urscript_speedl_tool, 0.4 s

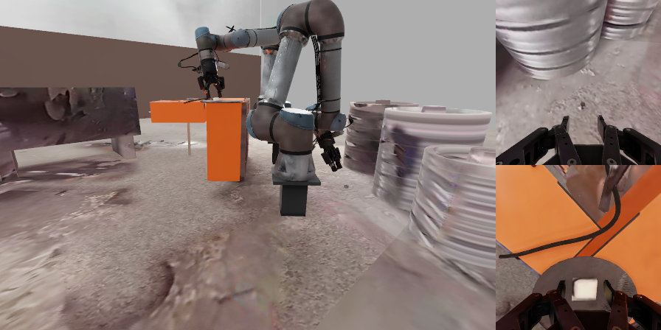R -165 41 1256, 18 97 -19, 74 0 67, 64. L 423 367 1104, 35 88 -33, -68 0 -73, 50. Camera 453, 0 30 95, 100 0 0

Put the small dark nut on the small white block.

speedl(in_tool([-0.015, 0.001, -0.062, 0.00, 0.00, 0.00]), a=5) # right
rq_move(34) # right
speedl(in_tool([0.000, 0.000, 0.000, 0.00, 0.00, 0.00]), a=5) # left
rq_move(109) # left
